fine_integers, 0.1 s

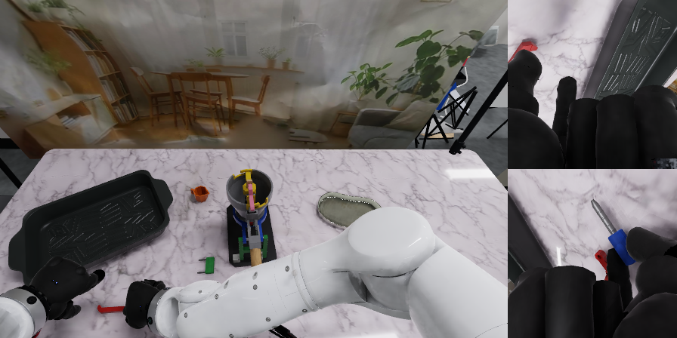R 288 212 18, 10 -4 -99, -37 -93 0, 12, tips -11 -137 183, 2 -158 188, -24 -135 99, -2 -129 88, 10 -129 84. L 289 355 90, -8 2 -100, 100 0 -8, 26, tips -15 138 198, -2 167 188, -23 135 90, -9 132 79, 7 126 76. Camera 96 -11 705, 68 0 -73, 0 -100 1
28832,21157,1818,30580,-5809,1688,1153,-1104,-13689,18287,229,-15811,18846,-2377,-13481,9868,-243,-12914,8830,1035,-12874,8424,28928,35516,8999,-21770,-21713,615,2635,-1476,13755,19790,-174,16709,18824,-2262,13459,8969,-946,13212,7924,681,12588,7580

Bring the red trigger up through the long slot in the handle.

29119,20338,5146,30611,-4900,1990,0,-1111,-13683,18294,221,-15830,18859,-2377,-13482,9867,-250,-12919,8823,1036,-12873,8425,28228,33143,7096,-21811,-21735,1037,2546,-1475,13735,19797,-177,16716,18829,-2263,13460,8968,-949,13215,7922,680,12588,7579
